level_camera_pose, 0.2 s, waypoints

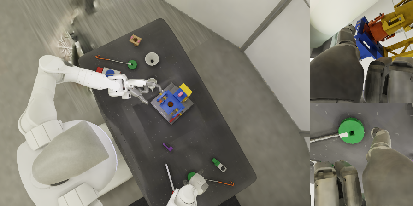R 211 1252 -230, 6 99 -16, -92 -1 -40, 83, tips -59 -51 198, -59 -148 197, -23 -77 97, -4 -81 91, 15 -88 82. L -14 1108 208, 68 5 -73, 72 9 68, 83, tips -56 52 200, -55 150 198, -21 75 100, -1 76 94, 18 83 84. Camera 1322, 0 99 16, 100 0 0
R553813192506599484408499460083t500500500i500500500m500500500r500500500l500500500 L496777302568505427572509568083t500500500i500500500m500500500r500500500l500500500

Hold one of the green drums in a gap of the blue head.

R553813192506599484408499460081t500501500 L496777302568505427572509568086
